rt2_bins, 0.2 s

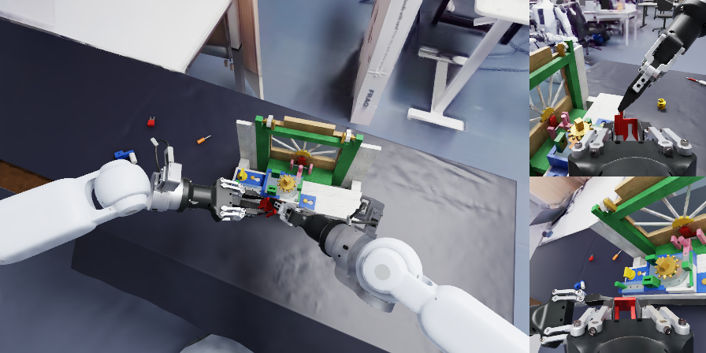R 467 13 213, 41 71 -58, 26 -70 -67, 30. L 454 42 203, 32 -84 -45, -93 -37 2, 32. Camera 198 -45 898, 42 14 -90, 31 -95 0

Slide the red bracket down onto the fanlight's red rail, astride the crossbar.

0 128 128 128 128 129 128 203 128 128 128 128 128 128 196
